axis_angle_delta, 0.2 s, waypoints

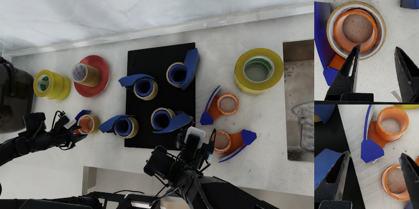R 267 -140 123, 72 -27 -64, -35 -94 -1, 65. L 266 358 89, 18 -16 -97, -65 -76 1, 42. Camera 277 -211 719, 12 34 -93, -3 -94 -34

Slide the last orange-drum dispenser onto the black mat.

right position: 0.0 0.0 0.0; rotation: 0.86 0.32 0.39 0.3; gripper: 6.6
left position: -0.3 -0.3 -1.2; rotation: 0.15 0.97 -0.21 0.4; gripper: 4.2
